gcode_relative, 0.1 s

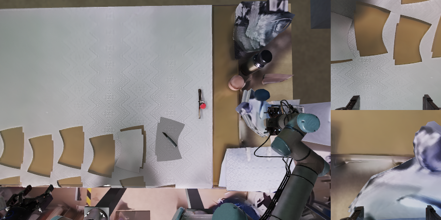R 646 -685 136, 0 0 -100, 100 4 0, 88. L 379 389 424, 48 0 -88, -2 100 -1, 88. Camera 672 -148 1150, 3 3 -100, 0 -100 -3

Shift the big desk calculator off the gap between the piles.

T1 G91 G1 X0.0 Y-0.1 Z-6.1 A0.0 B0.0 C-0.2 S87.6
